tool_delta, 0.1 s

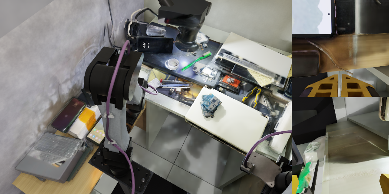R 325 584 99, 7 99 12, 63 -14 77, 93. L -73 786 430, -19 93 32, 50 -18 85, 0. Camera 868, 0 83 55, 100 0 0

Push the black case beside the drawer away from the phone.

R500500500500500500501 L501503512497501498500
